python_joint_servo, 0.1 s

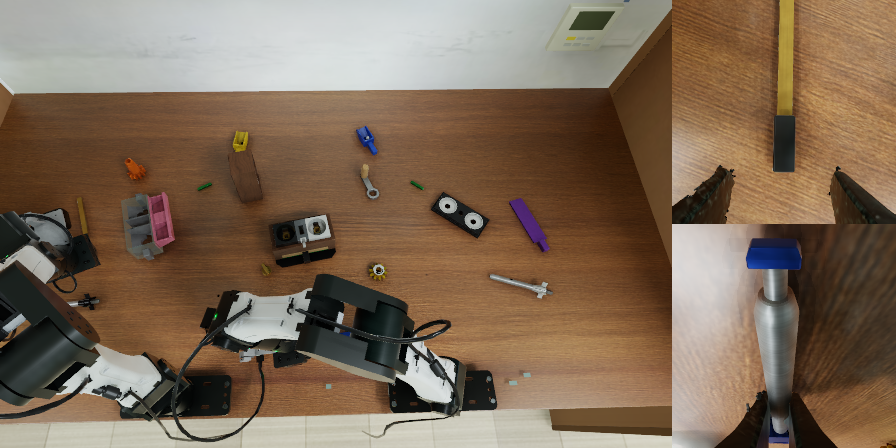R joints 74 122 76 -71 10 -19, 99 -1 15, 5 -48 -88, 99 11 -1, 9. L joints 44 94 47 -15 11 20, 279 484 52, 46 19 -87, 38 -92 0, 51. Camera -46 -36 878, 43 -2 -90, -2 -100 2
right.servo_j([1.290, 2.126, 1.327, -1.234, 0.177, -0.338])
right.gripper.move(0.009)
left.servo_j([0.774, 1.641, 0.829, -0.267, 0.188, 0.350])
left.gripper.move(0.051)

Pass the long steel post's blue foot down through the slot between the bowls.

right.servo_j([1.250, 1.978, 1.370, -1.342, 0.163, -0.392])
right.gripper.move(0.000)
left.gripper.move(0.050)
